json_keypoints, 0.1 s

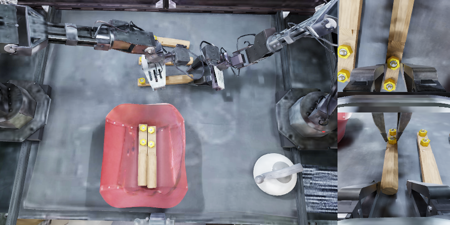R 143 -92 21, -11 84 -53, 99 12 -2, 40. L 122 34 32, 0 -3 -100, -97 -26 1, 18. Camera -246 -27 831, 30 1 -95, 3 -100 0
{"right": {"points": [156.3, -193.3, 84.0, 113.1, -95.9, 21.2, 172.5, -88.5, 20.3]}, "left": {"points": [121.7, 37.5, 151.5, 103.4, 28.7, 31.6, 140.6, 38.6, 31.4]}}

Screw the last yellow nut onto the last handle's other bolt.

{"right": {"points": [156.6, -193.3, 84.2, 114.1, -95.6, 21.6, 172.7, -88.5, 20.7]}, "left": {"points": [121.9, 37.9, 148.2, 112.1, 32.3, 28.3, 131.7, 36.5, 28.2]}}
